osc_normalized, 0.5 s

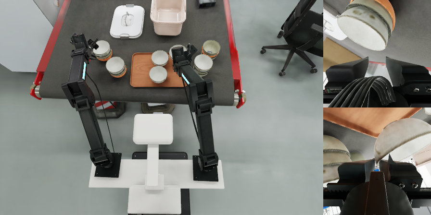R 629 -156 105, 77 -29 -57, 56 74 38, 8. L 653 429 139, 75 21 -63, -55 73 -40, 35. Camera -42 -40 937, 36 2 -93, 4 -100 -1

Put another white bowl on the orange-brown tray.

[0.004, -0.001, 0.001, 0.001, -0.004, -0.004, 1.00, 0.000, -0.002, 0.006, 0.000, 0.000, 0.000, 0.15]
